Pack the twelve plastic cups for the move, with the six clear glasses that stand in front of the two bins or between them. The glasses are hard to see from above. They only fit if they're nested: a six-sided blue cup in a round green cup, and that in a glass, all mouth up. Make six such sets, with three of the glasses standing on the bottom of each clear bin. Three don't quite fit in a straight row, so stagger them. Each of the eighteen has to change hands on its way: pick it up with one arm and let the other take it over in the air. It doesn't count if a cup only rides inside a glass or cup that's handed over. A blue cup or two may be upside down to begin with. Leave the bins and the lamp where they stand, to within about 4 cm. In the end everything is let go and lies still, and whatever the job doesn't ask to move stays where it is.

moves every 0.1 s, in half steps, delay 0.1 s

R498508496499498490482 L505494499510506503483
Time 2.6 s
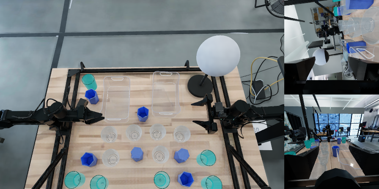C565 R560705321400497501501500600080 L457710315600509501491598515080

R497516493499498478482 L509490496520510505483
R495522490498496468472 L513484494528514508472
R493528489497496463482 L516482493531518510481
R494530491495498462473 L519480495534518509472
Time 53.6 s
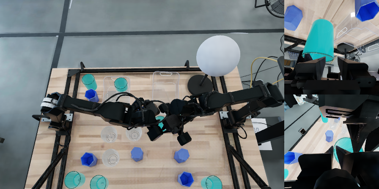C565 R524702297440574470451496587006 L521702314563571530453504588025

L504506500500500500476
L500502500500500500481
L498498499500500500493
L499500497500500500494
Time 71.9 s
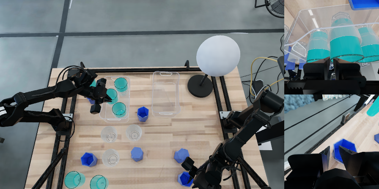C565 R558737244454574451425497566018 L461729347571570498509493599006

R500502500500500500482 L500506500499500502517
R500500500500500500493 L500500500500498500514
hold
hold
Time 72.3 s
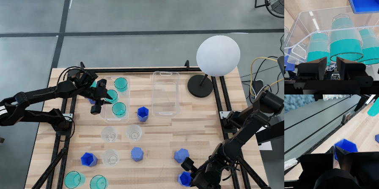C565 R558737243454574451425497566003 L461729346571571498509494599022

hold
hold
R500484500 L495484501
R500466500 L488470500
R498440503 L494450494500496500500
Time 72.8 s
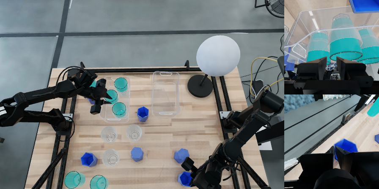C565 R558734244454574451425497566003 L460727347570571498508494600022

R496424507499502502497 L503438488497494501500
R484420523500506500497 L523436481497490498500
R476424535500506500497 L536444475497486498500
R469438544500508500497 L540452473497486498506
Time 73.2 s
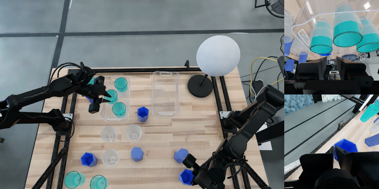C565 R555719248452574452427497568003 L463715343571571501503496600022

R467452543500508500497 L537458478497486498506
R480476525 L520476486498492499500
R493492508 L507492497
hold
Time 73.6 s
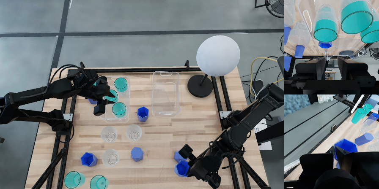C565 R551713253451574454429497570003 L468710340571571505496497600027

hold
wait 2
R492480514500502500497 L509496496500498500500
R481462528500506500497 L517490492497494501500
R466464545502508501497 L524486487497492501500
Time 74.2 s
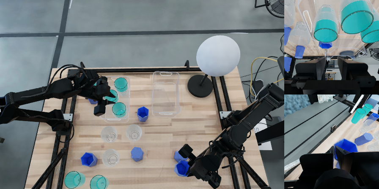C565 R549710255450574455431497572003 L469709339570571506495497600027

R460476555502510501497 L530482485498490499500
R462486552500510500497 L527486486498492499500
R462490552500510500497 L529484487498492499500
R458494557500510500497 L530484485498492499500
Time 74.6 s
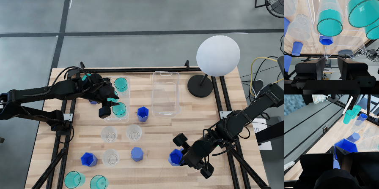C565 R541706266447574458436497577003 L475707336570571509490498599027

R459494552500510500497 L527484486498492499500
R459494552500510500497 L527484486498490499500
R458494554500510500497 L530482485498490499500
R461496553500510500497 L527484486498492499500
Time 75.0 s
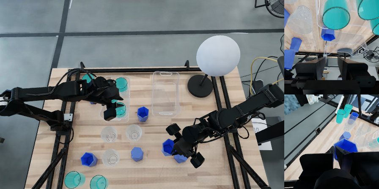C565 R532705277444574463442497581003 L481704333569571513483499599027

R462496552500508500497 L528482489498492499500
R458498557500510500497 L530484485498490499500
R460496555500510500497 L528484484498492499500
R461496553500510500497 L528486489497490501500
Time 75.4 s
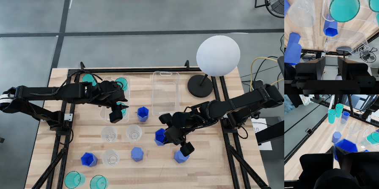C565 R524705288441574467448497585003 L486701330569571516477500597027

R458496557503510499497 L529486487497490501500
R461496553501510498497 L527486486498492499500
R459494552500510500497 L530488485498492499500
R458494554500510500497 L532486486498492499500
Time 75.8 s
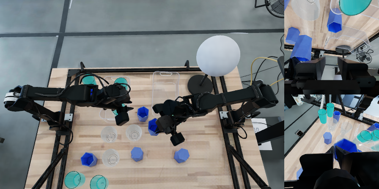C565 R516704299440574471453497588003 L492698327568571519472501596027

R462494552502510501497 L529488487498492499500
R467494546500508500497 L528492489498492499500
R470498538500508500497 L530494490498492499500
R482498522 L533500492498492499500
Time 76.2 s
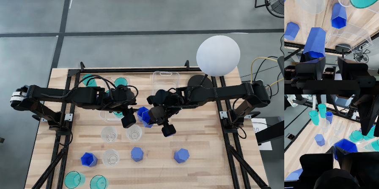C565 R509704308438574475459497591003 L498697325567571522467502594027

R495500509 L531508495498492499500
L523516500
L518518504
L521526508
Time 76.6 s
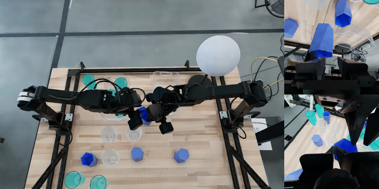C565 R508704309438574476460497592003 L503700324566571524463503593027

L524530510
L519524507499502502491
L511514505500500500491
L506502501500500500476
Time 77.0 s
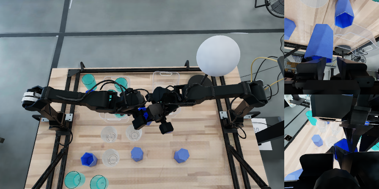C565 R508704309438574476460497592003 L506704326566571523464503593020

L502502501500500500481
L500500500500500500493
hold
hold
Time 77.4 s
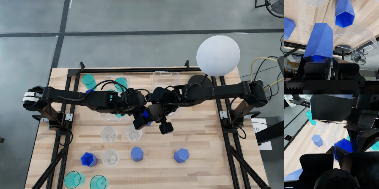C565 R508704309438574475460497591003 L507704326566571524463503593004

hold
R502496501500500500523
R504494500500498500523
R519476507500500500518
R533460511
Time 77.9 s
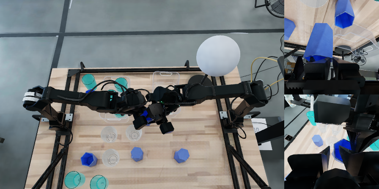C565 R510702310438574475459496591025 L507705326566572524463503593004

R546470502500498496500 L492496514
R551490486502494492500 L482496526
R553514471505492489533 L469496547500496500498
R551528463506492487533 L462494559503494499498
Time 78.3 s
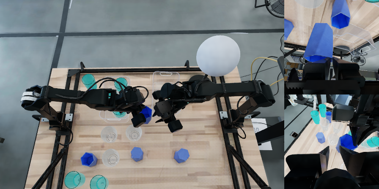C565 R519698308441577474456497590038 L503704331565572524463503593004

R545534464506492487521 L460494558501494498498
R544534466506492487520 L460494558500496500498
R544536466506494487517 L459494559500496500498
R542536465506494487510 L460494558502494501498
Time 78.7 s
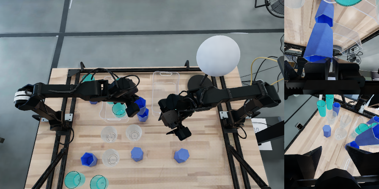C565 R528704300450583475451497587074 L495703343565572526459503591004

R542536465506492487500 L460494558
R543536463506492487500 L460494558500496500498
R542536465506492490500 L460496558500496500498
R541534464505494489500 L460496555500494500498
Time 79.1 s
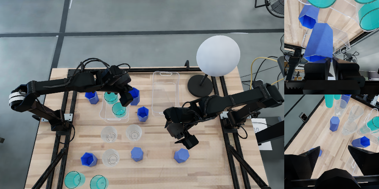C565 R537711293458588475446498584075 L487702354563572529456503590004

R542536465506492487500 L459494559
R541536467506494487500 L458496557502496501498
R541540467505492489500 L460496558503496499498
R539540467505494489500 L461496556501494498498
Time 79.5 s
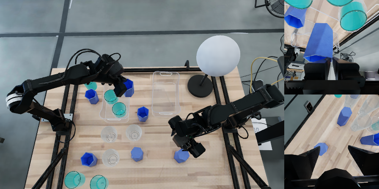C565 R546718286467591477441499581075 L479701366562572532452502588004

R535536470505494491500 L463498553
R521524480504496493500 L476498532
R516526486503498495500 L482502526500498500498
R510524487502498497500 L483506525
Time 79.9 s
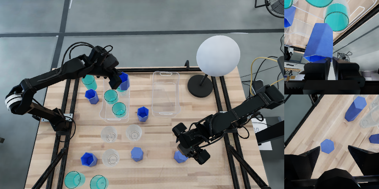C565 R551723282472593478439500579075 L474701374562571533451503587004

R510526487 L483508525
R508520491500498496500 L486506519502498501498
R507518492 L491504515
R506514494 L492504514
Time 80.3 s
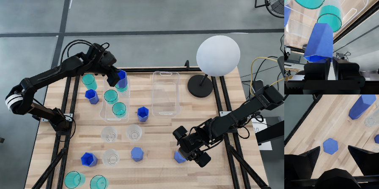C565 R553727280474594478437501578075 L471703378561571534449503586004

R505512496 L493502512
R505512496501500498500 L495502509
R505512496 L495502509
R504510498501500498500 L495502509
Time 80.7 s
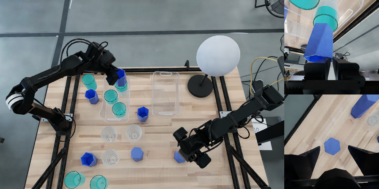C565 R554729278475594478437501578075 L469703380561571534449503586004

R504510498 L495502509
R504506498 L497500505
hold
hold
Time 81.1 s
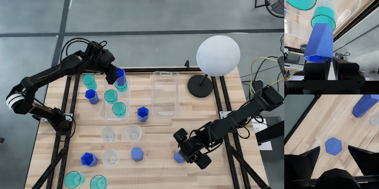C565 R554730278475594478437501578075 L469704381561572534449503586004

hold
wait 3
R499512502501498498500 L500518500
R497522501 L498536499500498500498
R497534498 L498560499
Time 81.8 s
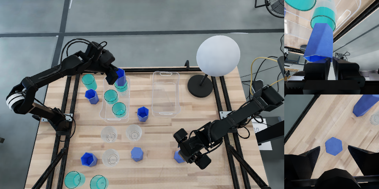C565 R554733278476595479437501578075 L469707381561571534449503586004

R496538495 L500568500
R496536495 L500574500
R496530495 L498574499
R498520496500500500492 L497554501
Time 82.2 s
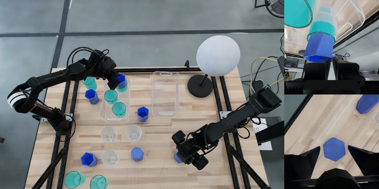C565 R553739278476595479437501577075 L469721381561571534449502586004

R498514499500500500492 L500536500
R498506499500500500460 L500516500499500502520
R499502497500500500460 L499506502499500502520
R498498499500500500460 L500500500500500500514
